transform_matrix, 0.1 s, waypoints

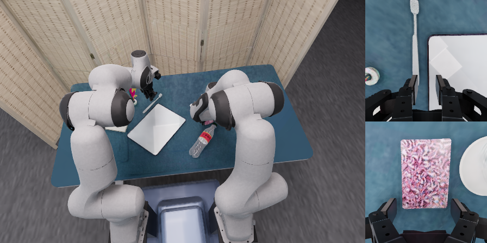R 503 -192 19, 0 0 -100, 27 -96 0, 68. L 631 160 124, 0 0 -100, -63 -78 0, 24. Camera -166 -17 1122, 52 -1 -85, -5 -100 -2
right matrix: 0.964 0.267 0.004 0.503 0.267 -0.964 -0.002 -0.192 0.003 0.003 -1.000 0.019; gripper: 0.068
left matrix: 0.776 -0.631 0.001 0.631 -0.631 -0.776 0.003 0.160 -0.001 -0.003 -1.000 0.124; gripper: 0.024

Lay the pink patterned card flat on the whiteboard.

right matrix: 0.966 0.260 0.003 0.505 0.260 -0.966 -0.003 -0.193 0.002 0.004 -1.000 0.016; gripper: 0.042
left matrix: 0.772 -0.636 0.001 0.631 -0.636 -0.772 -0.001 0.160 0.002 0.000 -1.000 0.125
